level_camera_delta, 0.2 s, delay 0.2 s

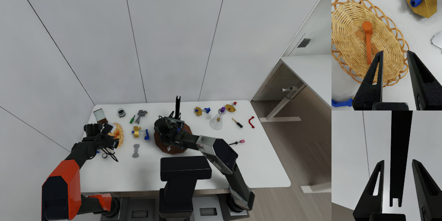R 45 647 483, 28 18 94, -96 1 28, 32. L -300 725 372, 19 78 59, 90 10 -42, 27. Camera 831, -2 79 62, 100 2 0

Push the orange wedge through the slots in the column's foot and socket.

R500500500500500500501 L468519511486491511499
